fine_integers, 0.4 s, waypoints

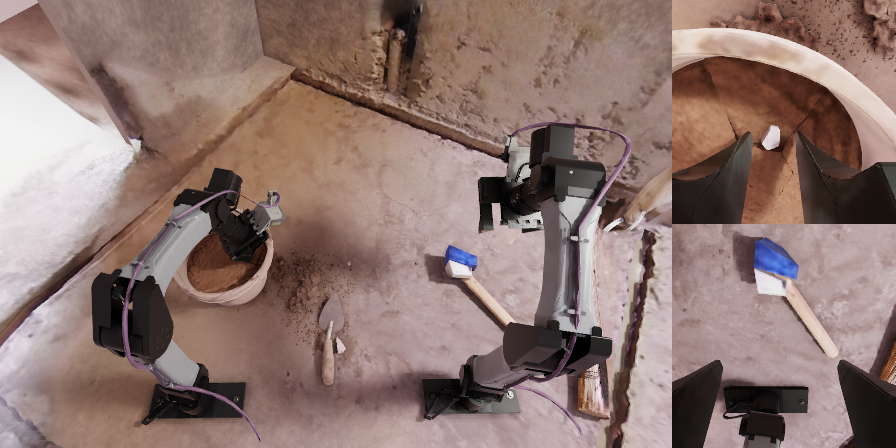R 272 -352 303, 44 0 -90, 0 -100 0, 87. L 317 212 134, 18 -34 -92, -89 -46 0, 32. Camera -161 -7 965, 56 0 -83, -1 -100 -1
27231,-35193,30274,-30597,43,-7082,8700,31653,21157,13400,24741,-15042,5007,3195

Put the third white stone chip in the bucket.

27235,-35191,30286,-30595,45,-7091,8700,31974,19293,20313,25711,-13456,5961,3294
